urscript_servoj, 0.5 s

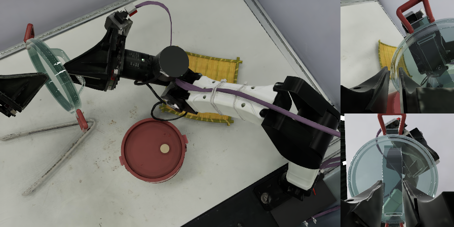R joints 29 116 74 65 -27 104, 424 58 329, 48 80 36, 14 33 -93, 25. L joints -3 105 82 18 60 -41, 461 123 297, 46 -89 -6, -61 -36 71, 12. Camera 158 2 775, 23 -14 -96, -48 -88 1
servoj([0.5108, 2.0293, 1.2925, 1.1323, -0.4731, 1.8143]) # right
rq_move(184) # right
servoj([-0.0488, 1.8281, 1.4240, 0.3118, 1.0414, -0.7238]) # left
rq_move(219) # left

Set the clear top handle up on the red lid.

servoj([0.5105, 2.0338, 1.2955, 1.1345, -0.4586, 1.8033]) # right
rq_move(255) # right
servoj([-0.0489, 1.8253, 1.4171, 0.3179, 1.0385, -0.7227]) # left
rq_move(168) # left
